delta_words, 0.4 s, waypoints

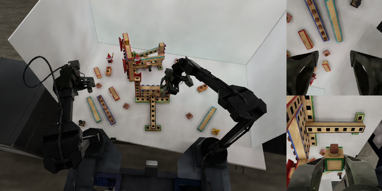R 108 781 473, -39 91 -15, 7 -13 -99, 31. L -296 740 443, -5 98 17, -97 -1 -23, 54. Camera 996, 1 87 50, 100 -1 0

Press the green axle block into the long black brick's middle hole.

R left 39 down 27 near 26 tipnear 3 cw 4 tipleft 2 close 31 L right 1 down 3 away 1 tipaway 0 open 1
